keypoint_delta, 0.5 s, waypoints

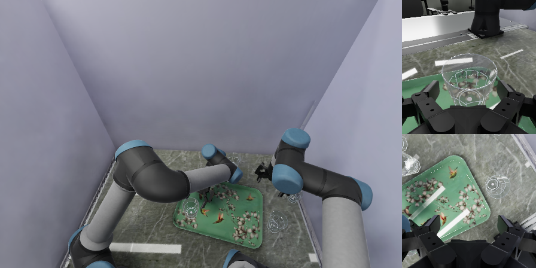R 289 678 370, -1 100 -3, 73 -1 -69, 85. L -25 899 403, -47 42 -77, -85 0 52, 85. Camera 980, 1 71 71, 100 -1 0

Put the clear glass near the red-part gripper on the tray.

R500500500 L508448516497501502505501498
